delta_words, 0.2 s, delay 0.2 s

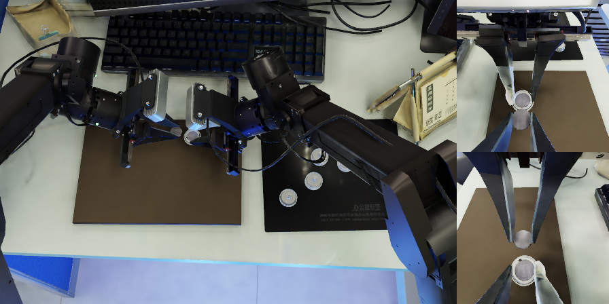R -75 785 362, -83 56 1, 2 1 100, 24. L -120 765 362, 82 57 -2, -1 -2 -100, 19. Camera 861, -3 92 39, 100 3 0

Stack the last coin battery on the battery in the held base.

R right 0 tipaway 0 close 10 L right 1 up 3 away 1 tipaway 0 close 7
